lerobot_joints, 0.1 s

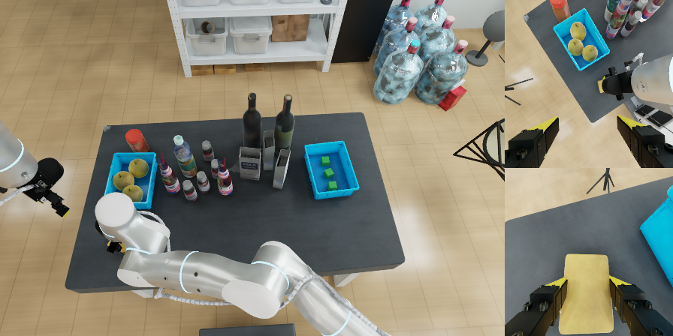R joints 53 -102 -1 55 -25 43 2, 480 441 33, 5 35 -94, 95 -31 -7, 54. L joints -14 -3 12 83 47 -7 35, 501 547 316, 0 1 -100, -54 -84 0, 81. Camera 95 -17 1204, 50 -2 -87, -4 -100 0
{"right_j1.pos": 52.6, "right_j2.pos": -102.3, "right_j3.pos": -0.9, "right_j4.pos": 55.1, "right_j5.pos": -25.2, "right_j6.pos": 42.9, "right_j7.pos": 2.5, "right_grip.pos": 64, "left_j1.pos": -14.1, "left_j2.pos": -3.1, "left_j3.pos": 12.4, "left_j4.pos": 83.2, "left_j5.pos": 47.1, "left_j6.pos": -7.5, "left_j7.pos": 35.1, "left_grip.pos": 95}

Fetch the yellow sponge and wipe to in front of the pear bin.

{"right_j1.pos": 52.6, "right_j2.pos": -102.3, "right_j3.pos": -0.9, "right_j4.pos": 55.4, "right_j5.pos": -25.1, "right_j6.pos": 43.0, "right_j7.pos": 2.5, "right_grip.pos": 16, "left_j1.pos": -14.1, "left_j2.pos": -3.1, "left_j3.pos": 12.4, "left_j4.pos": 83.2, "left_j5.pos": 47.1, "left_j6.pos": -7.5, "left_j7.pos": 35.1, "left_grip.pos": 95}
